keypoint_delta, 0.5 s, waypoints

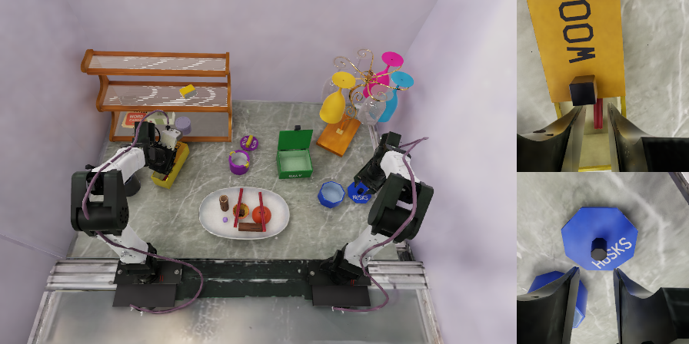R 432 919 454, 18 97 17, 70 0 -72, 33. L -289 927 523, 22 86 47, 91 0 -42, 21. Camera 976, 4 87 48, 100 -5 0

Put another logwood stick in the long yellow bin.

R500500500497500503503500497 L514434467484506496490508485
